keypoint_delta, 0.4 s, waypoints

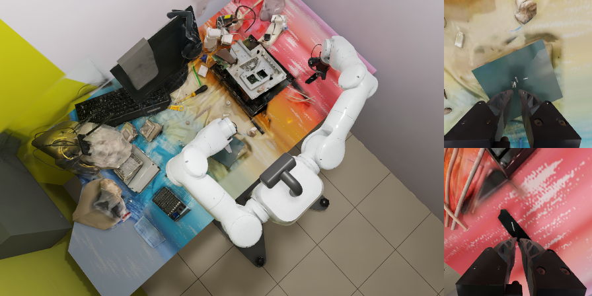R 507 1456 704, 0 100 -1, 1 1 100, 9. L -8 1428 313, 0 100 0, 53 -1 -85, 10. Camera 1494, -1 98 20, 100 1 0

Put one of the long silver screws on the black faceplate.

R480513490508500496491500503 L500500500498500504502500496
